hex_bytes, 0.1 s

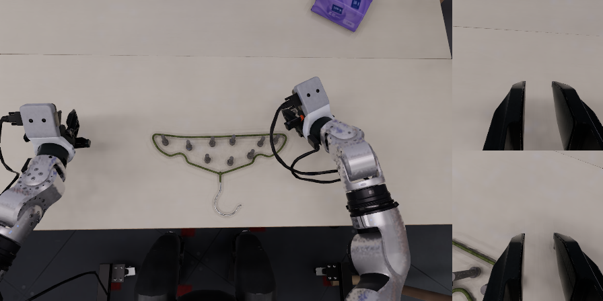R 166 652 261, -33 70 63, 89 1 46, 24. L -279 626 231, -8 49 87, 100 0 10, 22. Camera 719, 5 97 25, 100 -5 0

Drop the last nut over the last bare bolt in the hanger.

7D28398197ED803812B2F800800800800800800BA9
